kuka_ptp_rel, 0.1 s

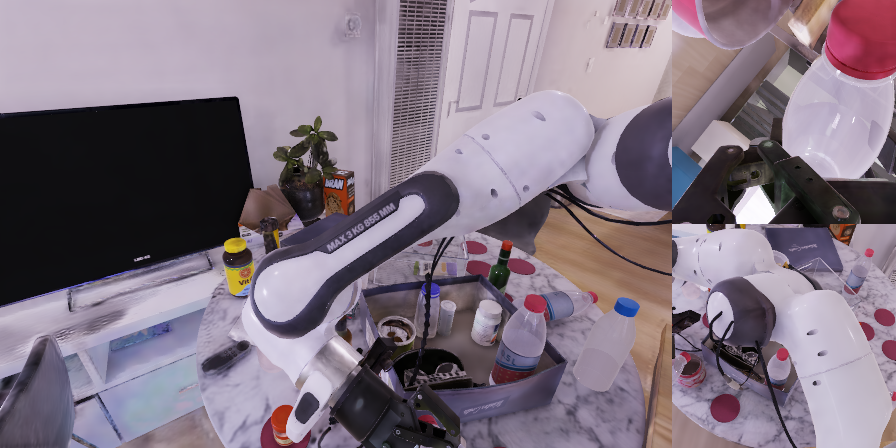R joints 20 66 23 -66 13 69 -90, 319 392 156, -93 -12 -34, -21 -57 79, 66. Camera 280 617 600, 63 -63 -46, -71 -70 -2

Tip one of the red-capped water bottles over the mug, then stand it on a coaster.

PTP_REL {A1 0.07, A2 -0.09, A3 -0.14, A4 -0.06, A5 0.10, A6 0.01, A7 -0.04}
GRIP(26.0)
